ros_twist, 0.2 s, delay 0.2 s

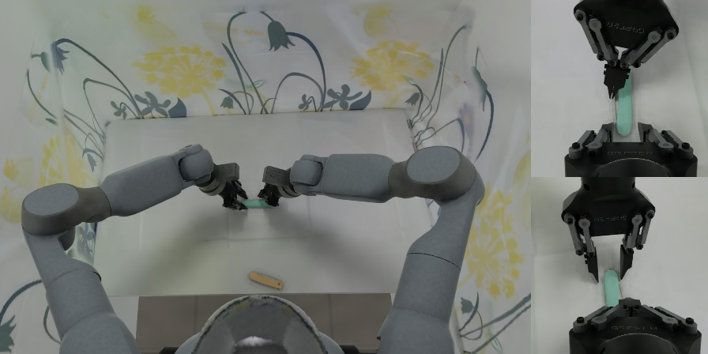R 502 -3 28, 19 42 -89, 98 -17 13, 0. L 484 38 16, 1 -43 -90, -100 1 -1, 34. Camera 18 3 1237, 41 -2 -91, -1 -100 2

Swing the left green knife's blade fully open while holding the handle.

right_twist: {linear: {x: -0.014, y: -0.004, z: 0.001}, angular: {x: 0.02, y: 0.03, z: 0.30}}
right_gripper: {position: 0.000}
left_twist: {linear: {x: 0.000, y: 0.000, z: 0.000}, angular: {x: 0.00, y: 0.00, z: 0.00}}
left_gripper: {position: 0.034}
